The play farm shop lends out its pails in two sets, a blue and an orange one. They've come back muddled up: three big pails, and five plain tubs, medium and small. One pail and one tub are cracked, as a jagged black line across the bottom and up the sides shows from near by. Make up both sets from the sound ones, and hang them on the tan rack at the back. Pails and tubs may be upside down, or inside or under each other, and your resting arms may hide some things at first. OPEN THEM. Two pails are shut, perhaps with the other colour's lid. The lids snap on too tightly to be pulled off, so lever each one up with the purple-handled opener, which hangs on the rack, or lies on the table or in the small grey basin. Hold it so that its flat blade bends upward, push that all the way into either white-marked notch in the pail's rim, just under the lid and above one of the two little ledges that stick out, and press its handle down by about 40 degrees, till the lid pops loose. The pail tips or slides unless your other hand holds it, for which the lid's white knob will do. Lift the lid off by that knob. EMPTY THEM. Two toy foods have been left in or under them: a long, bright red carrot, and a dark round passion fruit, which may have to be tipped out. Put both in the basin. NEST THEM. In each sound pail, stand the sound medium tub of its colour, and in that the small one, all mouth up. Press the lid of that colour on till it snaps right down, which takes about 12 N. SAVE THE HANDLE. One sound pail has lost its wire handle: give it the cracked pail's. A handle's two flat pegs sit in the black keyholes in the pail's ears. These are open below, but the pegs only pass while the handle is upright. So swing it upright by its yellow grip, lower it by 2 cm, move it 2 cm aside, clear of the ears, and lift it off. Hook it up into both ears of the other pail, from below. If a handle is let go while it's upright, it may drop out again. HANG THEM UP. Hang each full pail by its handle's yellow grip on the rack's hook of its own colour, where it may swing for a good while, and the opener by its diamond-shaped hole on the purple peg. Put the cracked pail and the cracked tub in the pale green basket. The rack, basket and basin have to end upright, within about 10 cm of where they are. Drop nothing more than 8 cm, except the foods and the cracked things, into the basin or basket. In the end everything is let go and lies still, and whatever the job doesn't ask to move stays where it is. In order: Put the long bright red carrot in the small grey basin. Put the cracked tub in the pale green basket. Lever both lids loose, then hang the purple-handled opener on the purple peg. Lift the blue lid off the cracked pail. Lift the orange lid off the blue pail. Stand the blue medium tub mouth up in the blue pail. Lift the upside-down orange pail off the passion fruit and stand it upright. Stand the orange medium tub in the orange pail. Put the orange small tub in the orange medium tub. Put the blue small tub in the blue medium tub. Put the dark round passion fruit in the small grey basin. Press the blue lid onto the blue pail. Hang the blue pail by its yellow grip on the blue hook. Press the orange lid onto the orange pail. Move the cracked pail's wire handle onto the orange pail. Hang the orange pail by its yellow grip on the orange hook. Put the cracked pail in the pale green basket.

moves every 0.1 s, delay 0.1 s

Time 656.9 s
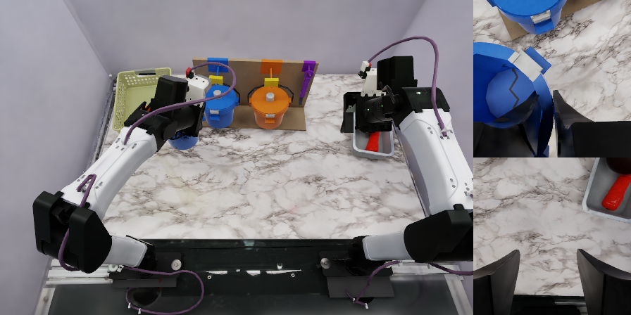C561 R586660357498583555600500503065 L471667369533566568590500457015

L483474532511506499490
L484474532511507499490
L480472538511507499490
L482473533511506499490
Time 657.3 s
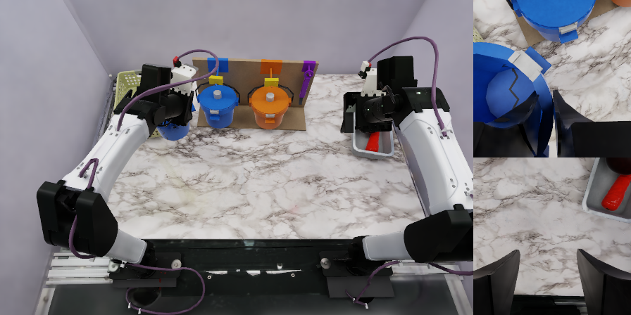C561 R586660357498583555600500503065 L463665378533566568590499457015

L481474532511506499490
L483475532511507499490
L479473539511507499490
L483475533511506500490
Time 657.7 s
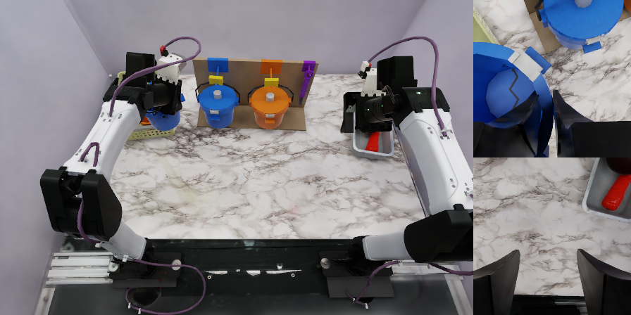C561 R586660357498583555600500503065 L456664386534565568590498457015

L481476533511506501490
L483477532511506501490
L479475539512507500490
L484476533512506500490
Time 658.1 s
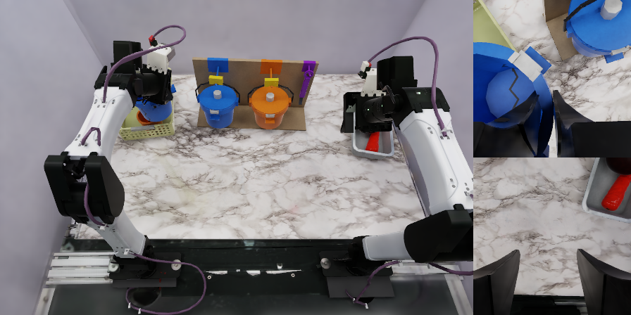C561 R586660357498583555600500503065 L448663394534564569590499456015

L480478533511505501490
L482478533510506501490
L479476541511507501490
L485478533511507501490
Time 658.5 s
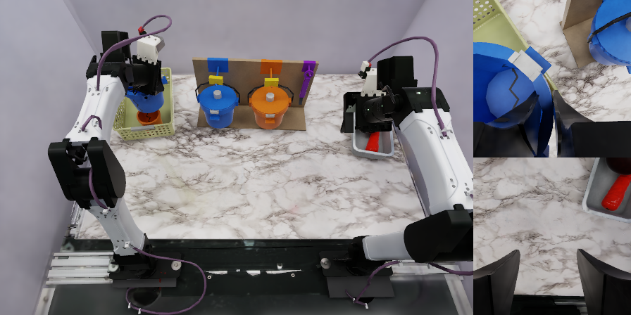C561 R586660357498583555600500503065 L441662404534563569590499457015

L482483532510506501490
L483484532509506501490
L482481540511506501490
L486482534511506501490
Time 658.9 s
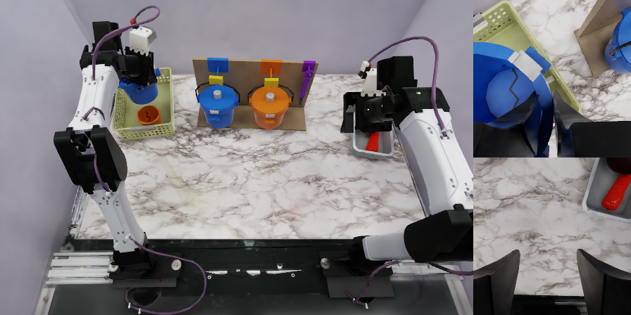C561 R586660357498583555600500503065 L434663414535563570590499456015

L489488528509505501490
L494489524509505501490
L497486526510506501490
L498486524510506501490
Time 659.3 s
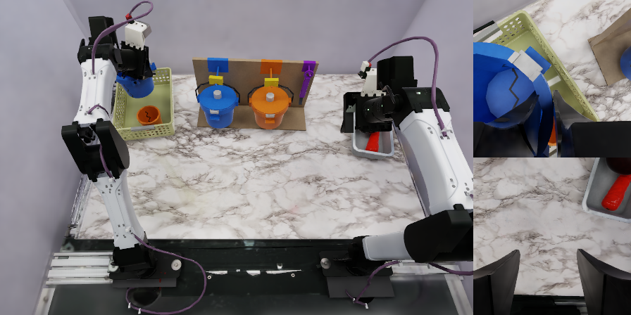C561 R586660357498583555600500503065 L430666420535563570590499456015

L497485521510505501490
L497484517510505502490
L498481513510505502490
L500480514510505502490
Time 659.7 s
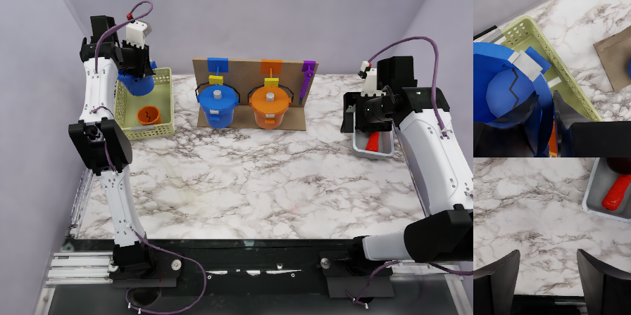C561 R586660357498583555600500503065 L428669424535563569590499456015

L501481514510505501490
L501483515510504501490
L502486514510504501490
L502485513510504501490
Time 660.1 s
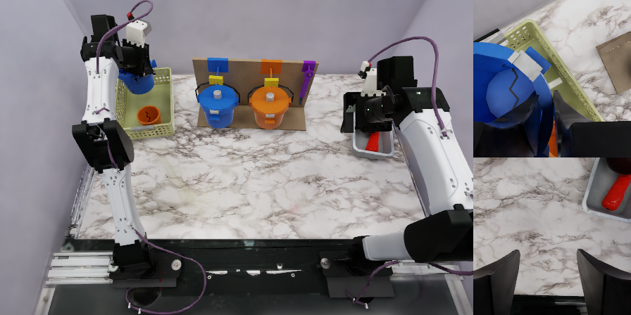C561 R586660357498583555600500503065 L428670426535563569590499456015

L502481512510504501490
L502479512511504501490
L502478511511504501490
L502478510511504501490
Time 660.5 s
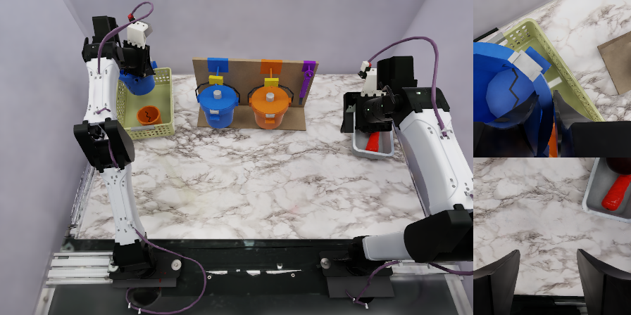C561 R586660357498583555600500503065 L428671426535563569590499456015

L502478510511504501490
L502478510511504502490
L501480508509503502490
L500482506507502502490
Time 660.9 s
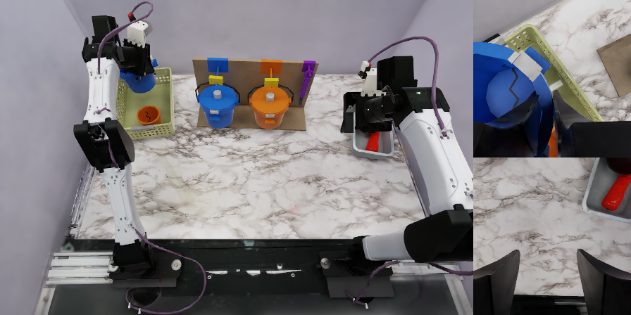C561 R586660357498583555600500503065 L429669428537560571588501453015

L500485503505501501490
L499486502504501501490
L499488502504500501490
L499489501
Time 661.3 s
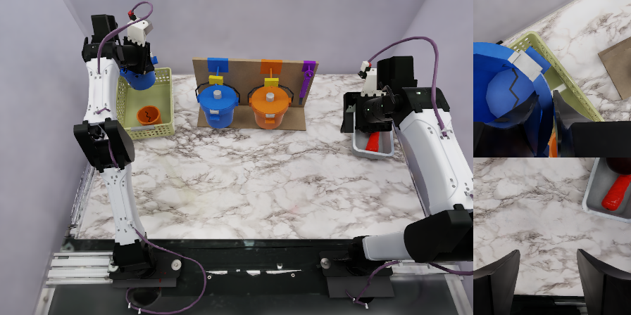C561 R586660357498583555600500503065 L429667429538558572588503452015

L499494500
L499496498
L499496497
L499497497
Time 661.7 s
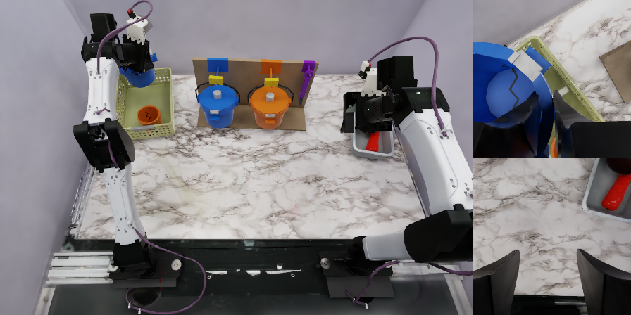C561 R586660357498583555600500503065 L429666430538557573588504452015

L499498498
L499502499
L499505500
L500506500
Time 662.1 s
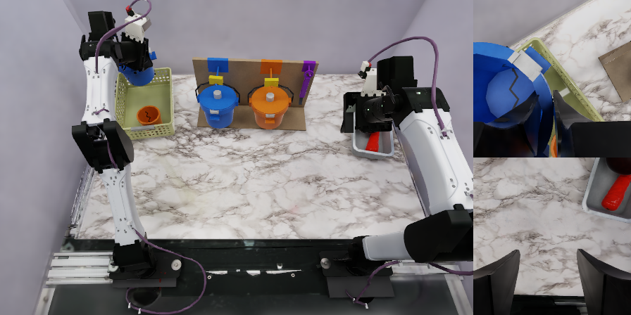C561 R586660357498583555600500503065 L429664429537556574588505452015

L499506500
L500506500
L500505500
L500505500
L499504500
L499504500
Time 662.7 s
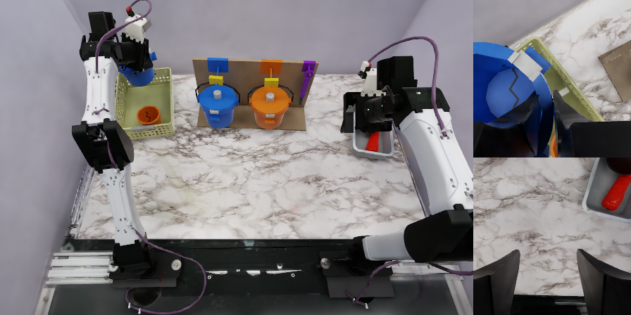C561 R586660357498583555600500503065 L429665429538556574588504452015

L500503501
L500501501
hold
hold
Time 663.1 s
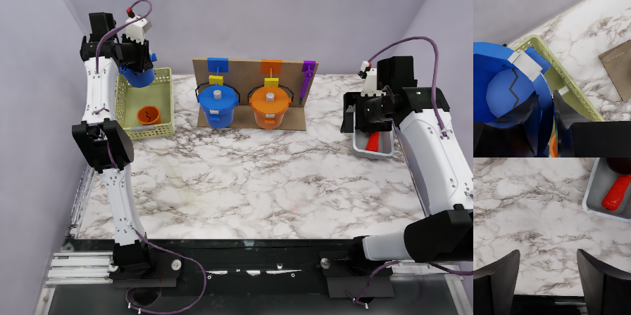C561 R586660357498583555600500503066 L429665429537557573588504452015

L500505501
L500511501
L500521500
L500523499
L500519501502500500490
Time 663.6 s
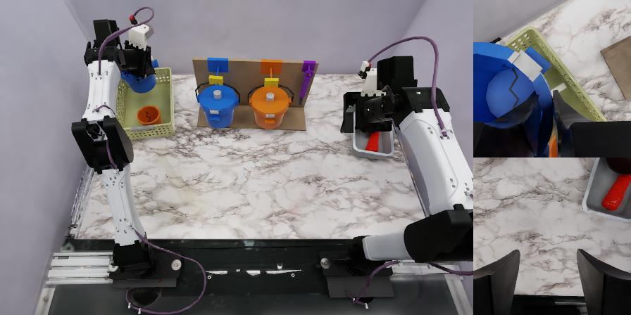C561 R586660357498583555600500503066 L429676428538561570588501452015

L500515504503500500490
L500515506502500501490
L500518504501500500490
L501518502499500500490
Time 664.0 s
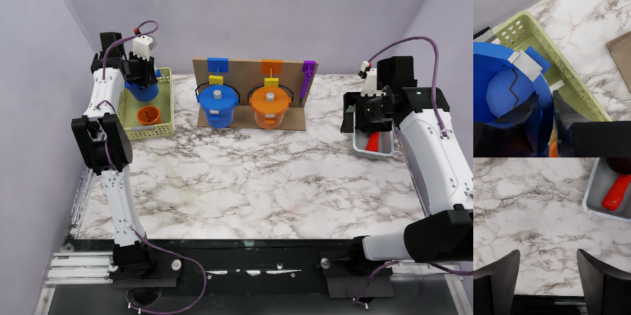C561 R586660357498583555600500503066 L428683428537561570588501453015

L501522501
L502522501498500500490
L501524501497500500490
L501519500497500500490
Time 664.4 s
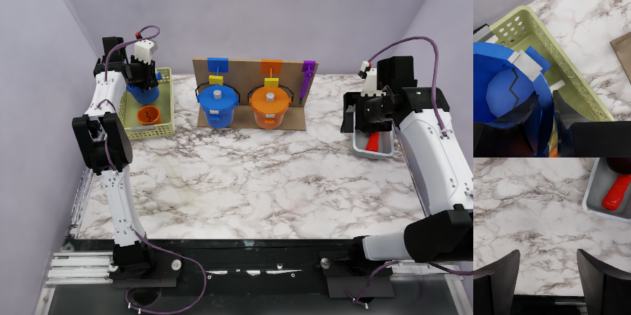C561 R586660357498583555600500503066 L428687428537561570588501453015

L501520501
L501523500
L502524500497501499490
L501525499496501499490
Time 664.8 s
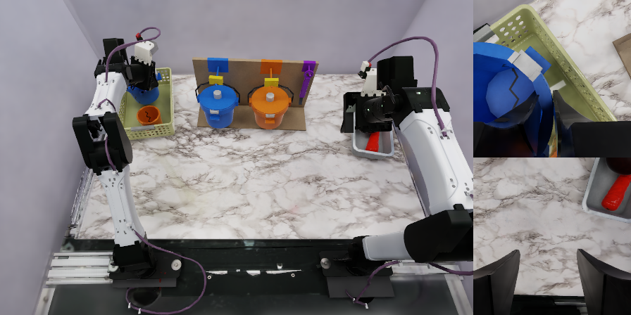C561 R586660357498583555600500503066 L428688429536561570588501453015

L502524500497501499490
L502525500497501499490
L503527499497501499490
L503527498496501499490
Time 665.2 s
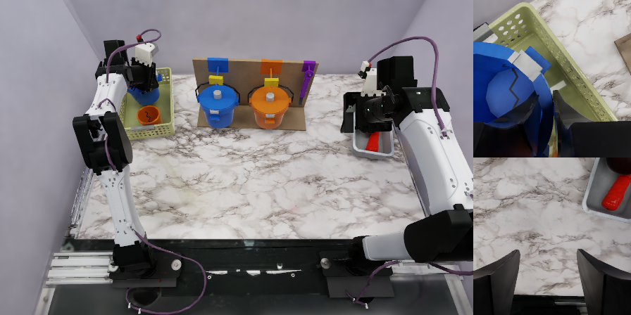C561 R586660357498583555600500503066 L428689429536561571588501453015

L503524499496501499490
L502520499497501499490
L502520499497501499490
L502520499497501499490
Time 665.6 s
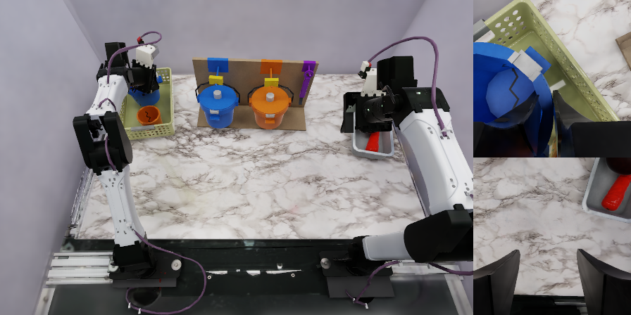C561 R586660357498583555600500503066 L428690429536561571588501453015

L503520499496501499490
L503519498496501499490
L503519498496501499490
L502516498497501499490
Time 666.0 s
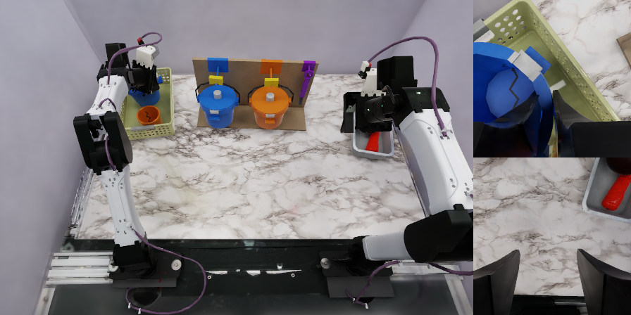C561 R586660357498583555600500503066 L428693429537562570588501453015

L502510499
L501504499
hold
L501497500
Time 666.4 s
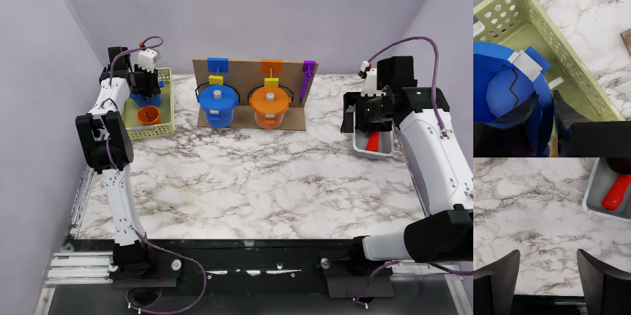C561 R586660357498583555600500503066 L428696428537563568588499453015

L501497500
L501497500
L501497500
L501497500
L501498500
L501498500
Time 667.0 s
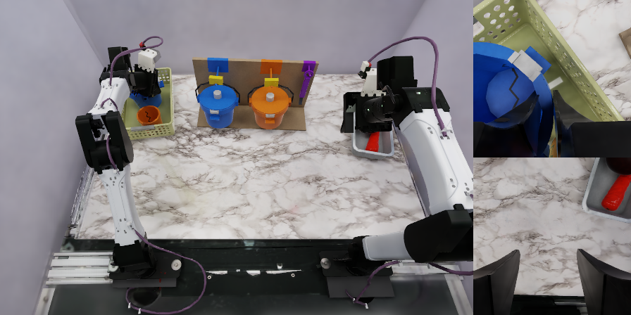C561 R586660357498583555600500503066 L428696428537563568588499453015

L500498500
L500498500
L499497500
L500497500
L500498500
L500498500
L500498500
L500497500500500500518
L500497500500500501518
L500497500500500500517
hold
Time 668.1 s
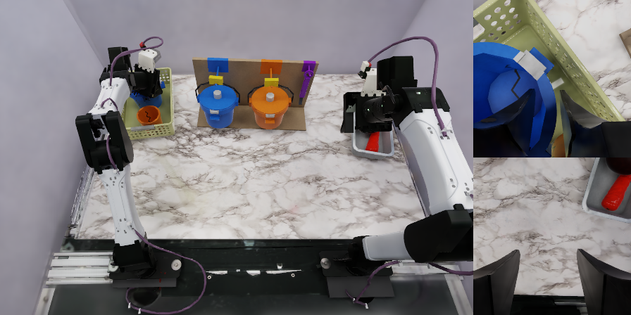C561 R586660357498583555600500503066 L428696429538562569588500452031

L499499499
hold
hold
hold
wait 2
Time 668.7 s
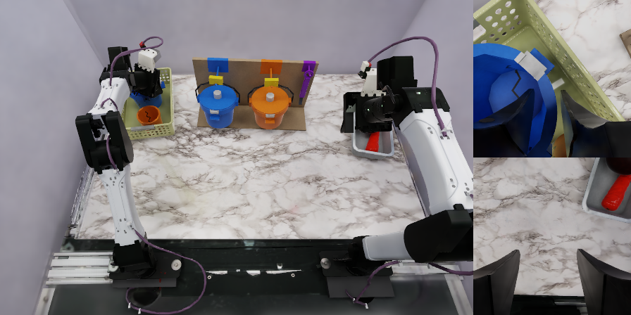C561 R586660357498583555600500503066 L428695429538562569588500452031

L500501498
L500503498
L501502499
L501502499
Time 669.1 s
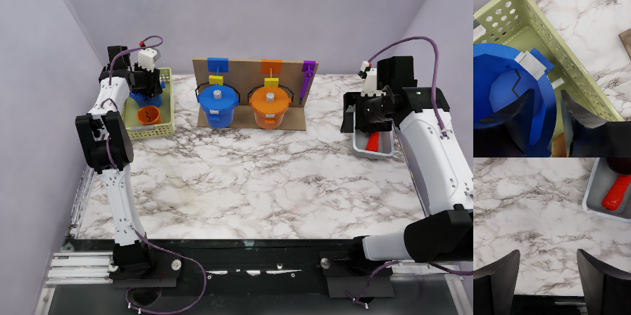C561 R586660357498583555600500503066 L428695428538563568588500452031

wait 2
L500496500
L500490500
L500480500
L500473500
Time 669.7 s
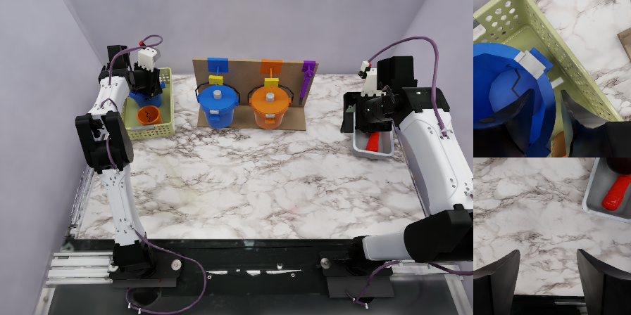C561 R586660357498583555600500503066 L428693429538563568588500452031

L501469491
L502470482
L503475469
L503473465
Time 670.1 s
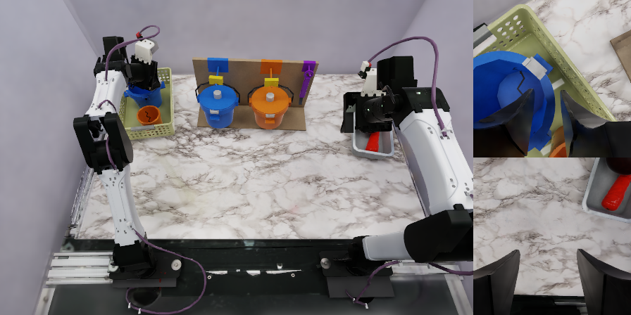C561 R586660357498583555600500503066 L429685427538563568588500452031

L503476465
L501480472
L499489478
L498497484
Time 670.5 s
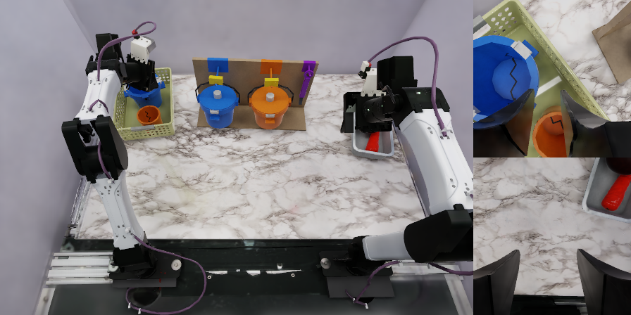C561 R586660357498583555600500503066 L430677418538563568588499452031

L498498487
L498497488
L499494489
L498492489
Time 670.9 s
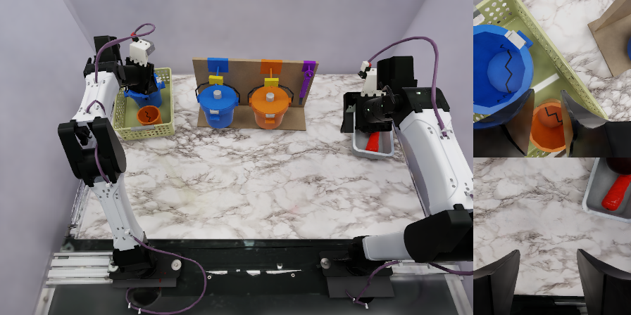C561 R586660357498583555600500503066 L430678414538564567588498452031

L498491489
L498493489
L498495492
L498497495
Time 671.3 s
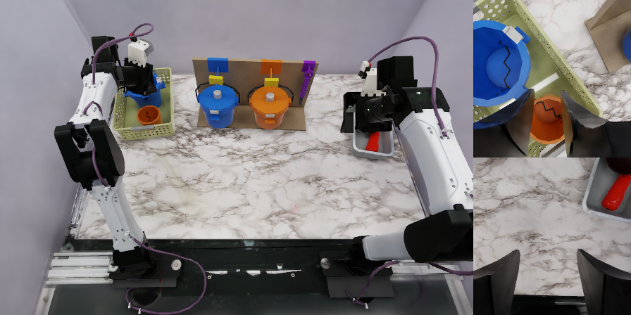C561 R586660357498583555600500503066 L430675412538564567588498453031

L498498497
L498499498
L498498498
L498496500503500502500
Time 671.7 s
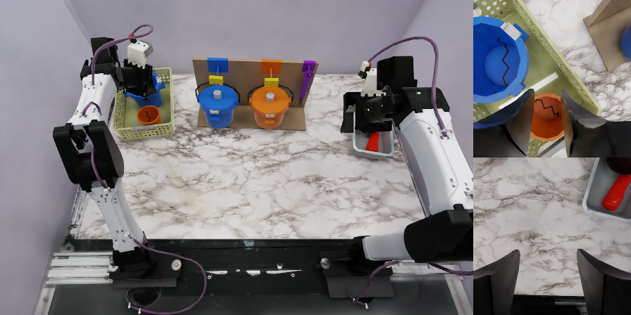C561 R586660357498583555600500503066 L430676411538564567588497453031

L499496501
L500498501
hold
L500503501
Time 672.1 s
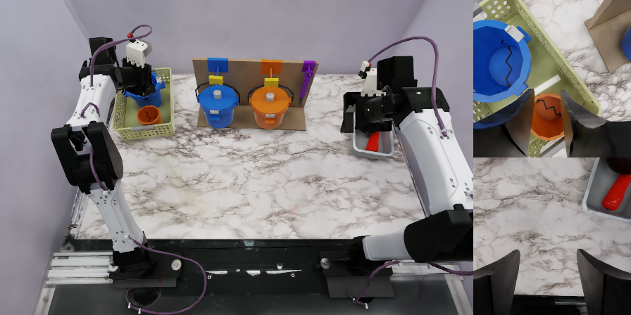C561 R586660357498583555600500503066 L429674411538562569588499452031

L500503500
L500503500
L500503500
L499503500
L499503500
L498503500
L499503500
L499503500
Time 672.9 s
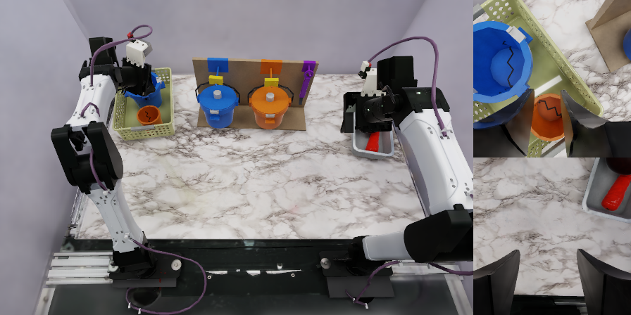C561 R586660357498583555600500503066 L429674411537562569588500452031

L500503500
L500502499
L500502499
L500502499
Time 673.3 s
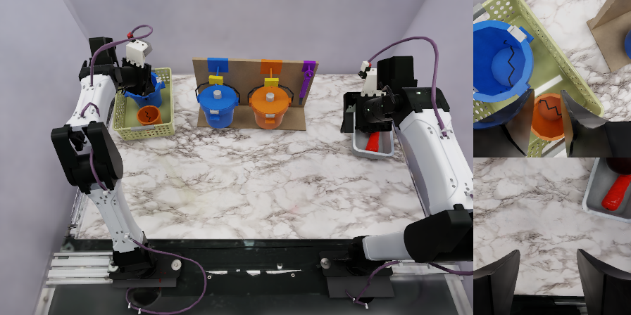C561 R586660357498583555600500503066 L429674411537562569588501453031

L500502499
L501502499
L500502499
L500502499
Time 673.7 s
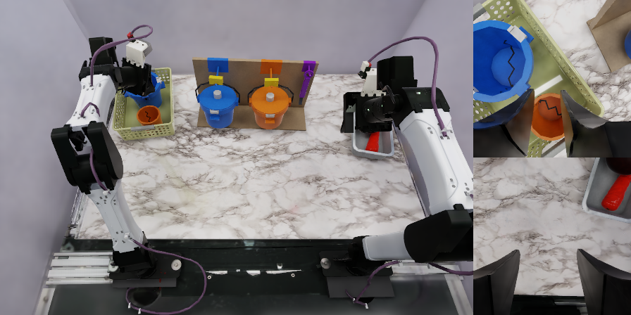C561 R586660357498583555600500503066 L429674411537562569588501453031

L500502499
L501502499
L501502500
L500502499
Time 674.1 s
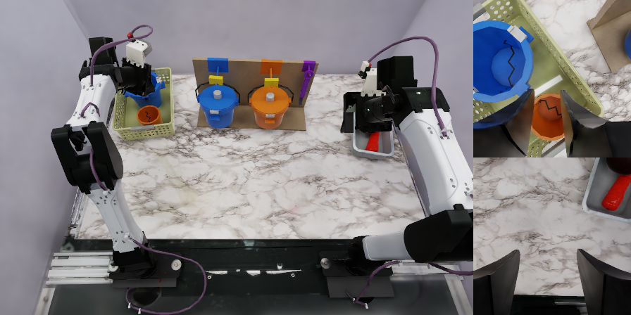C561 R586660357498583555600500503066 L429674411537562569588501453031

L500502499
hold
L501502500
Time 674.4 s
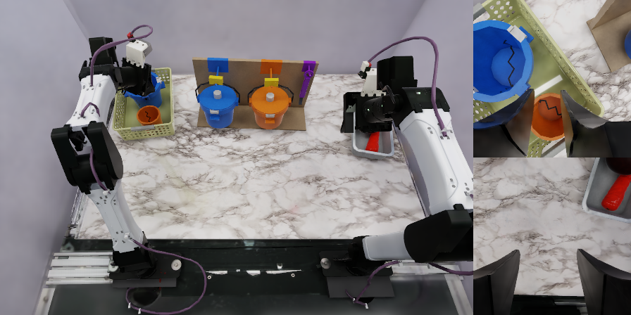C561 R586660357498583555600500503066 L429674411537562569588501453031

done
